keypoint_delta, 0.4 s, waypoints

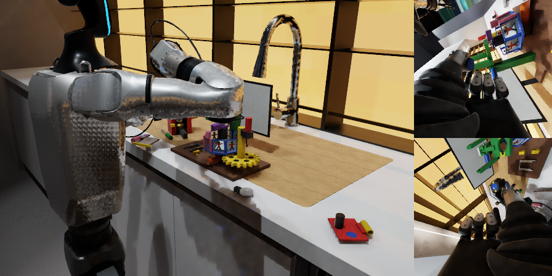R -67 144 871, 39 74 54, 41 39 -83, 35, tips -8 -71 143, -6 -121 144, 3 -82 91, 19 -84 92, 32 -91 85. L -33 216 924, 38 -12 -92, 89 -23 40, 20, tips -2 86 137, -1 120 139, 6 89 85, 19 95 84, 32 100 78. Camera 378, 0 33 94, 100 0 0

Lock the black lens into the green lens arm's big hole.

R485508503512490505524486499t500499500i500501500 L500498480470464496506456512t500500500m500500500r500500500
